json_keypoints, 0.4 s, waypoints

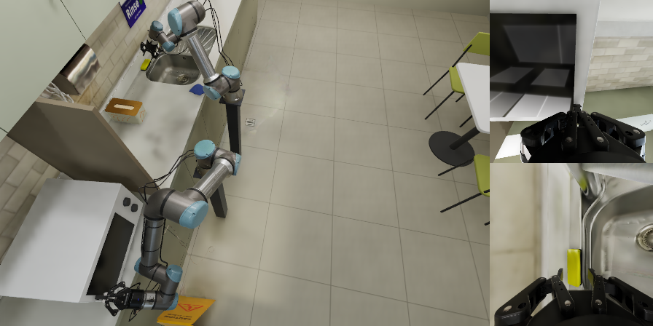R 714 -497 82, 53 1 -85, -85 -1 -53, 58. L 219 1057 196, 81 12 58, -15 99 0, 2. Camera -353 928 1293, 10 -47 -87, -98 -21 0
{"right": {"points": [650.8, -498.3, 183.7, 747.5, -496.7, 102.7, 681.2, -497.7, 61.2]}, "left": {"points": [122.2, 1043.3, 126.7, 217.3, 1068.2, 196.4, 220.5, 1046.5, 196.4]}}

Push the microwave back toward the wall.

{"right": {"points": [650.8, -497.5, 184.1, 747.4, -496.8, 102.9, 681.1, -497.8, 61.6]}, "left": {"points": [113.1, 1043.5, 122.3, 208.9, 1067.5, 191.3, 211.8, 1046.2, 191.3]}}
